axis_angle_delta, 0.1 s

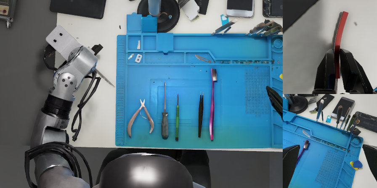R 240 -272 201, 73 34 -60, 40 -92 -4, 82. L 321 200 18, 29 24 -93, 74 -67 6, 8. Camera 154 10 865, 8 3 -100, 4 -100 -3

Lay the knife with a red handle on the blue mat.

right position: 0.0 0.0 0.0; rotation: -0.75 -0.20 -0.64 0.1; gripper: 8.2
left position: -0.3 0.1 1.1; rotation: 0.34 -0.92 0.17 2.9; gripper: 0.0
